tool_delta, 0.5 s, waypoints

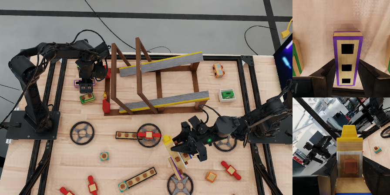R 98 835 177, -96 0 -27, -19 68 70, 31. L -282 1002 511, -26 97 -4, 14 0 -99, 31. Camera 1029, 1 92 40, 100 -1 0

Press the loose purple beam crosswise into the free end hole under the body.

R501502494500500505482 L492517446507507500481
